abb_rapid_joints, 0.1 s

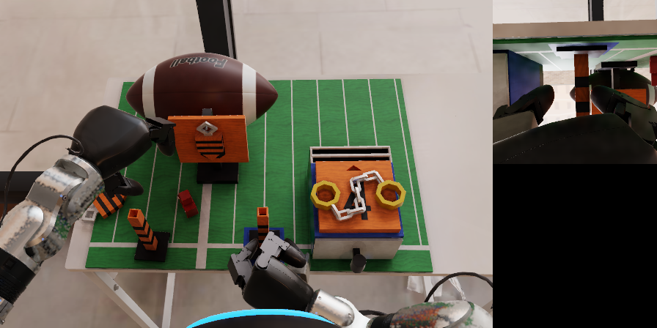R joints -39 -27 108 22 -101 64 -10, 285 -9 55, 93 -3 -38, 4 100 3, 39, tips -14 60 129, -15 107 127, -48 44 59. L joints -44 68 -45 -3 12 0 -6, 352 145 184, 13 -22 -97, 74 -62 24, 51, tips 12 56 125, 13 117 133, 47 44 55. Camera 3 -6 757, 52 3 -85, -3 -100 -5
T_ROB_R: MoveAbsJ [-38.7,-27.3,108.0,21.5,-101.1,63.9,-9.6], vmax, fine, tool0;
T_ROB_R: g_MoveTo 38.8;
T_ROB_R: Set_thumb [-13.7,59.9,129.4];
T_ROB_R: Set_index [-14.7,107.0,126.6];
T_ROB_R: Set_middle [-48.2,43.9,58.9];
T_ROB_L: MoveAbsJ [-44.3,67.7,-44.7,-3.4,12.0,0.3,-6.3], vmax, fine, tool0;
T_ROB_L: g_MoveTo 51.1;
T_ROB_L: Set_thumb [12.4,56.0,125.3];
T_ROB_L: Set_index [12.9,116.6,133.0];
T_ROB_L: Set_middle [47.4,44.3,54.9];

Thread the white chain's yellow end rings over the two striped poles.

T_ROB_R: MoveAbsJ [-38.6,-34.1,111.1,6.9,-104.4,68.4,-2.3], vmax, fine, tool0;
T_ROB_R: g_MoveTo 46.2;
T_ROB_R: Set_thumb [-13.8,59.5,129.4];
T_ROB_R: Set_index [-14.7,107.3,126.7];
T_ROB_L: g_MoveTo 58.0;
T_ROB_L: Set_thumb [12.3,56.7,125.3];
T_ROB_L: Set_index [12.9,116.3,133.0];
